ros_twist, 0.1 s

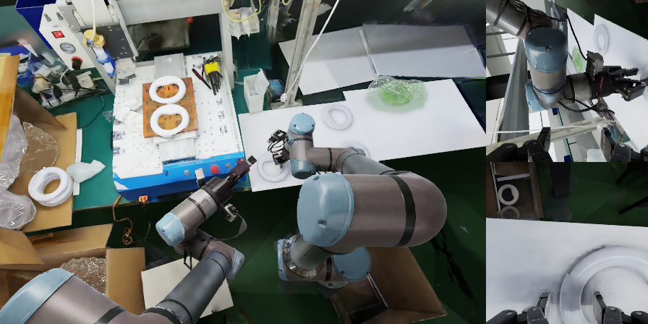R 401 -395 20, 3 -1 -100, 34 94 0, 52. L 380 -193 279, 27 -94 -21, 14 26 -96, 60. Camera 93 -1 1033, 36 -22 -91, -51 -86 0

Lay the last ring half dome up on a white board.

right_twist: {linear: {x: 0.000, y: 0.000, z: 0.055}, angular: {x: 0.00, y: 0.00, z: 0.00}}
right_gripper: {position: 0.052}
left_twist: {linear: {x: 0.000, y: 0.000, z: 0.000}, angular: {x: 0.00, y: 0.00, z: 0.00}}
left_gripper: {position: 0.060}
